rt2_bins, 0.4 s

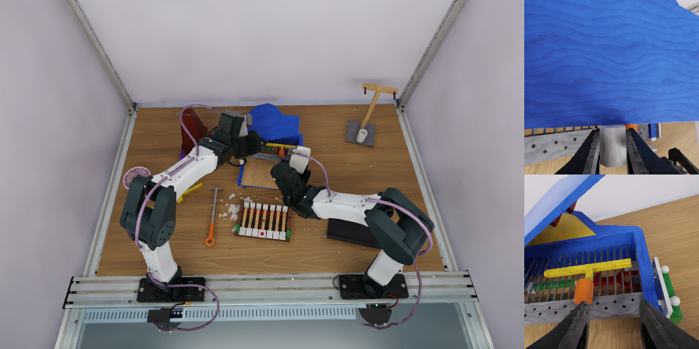R 375 -72 149, 93 -6 -37, -14 -97 -19, 33. L 429 26 168, 50 -61 -62, -11 -75 65, 17. Camera -146 26 968, 50 0 -87, -1 -100 -1

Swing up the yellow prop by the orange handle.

0 128 128 128 128 128 128 158 129 132 133 128 128 128 223
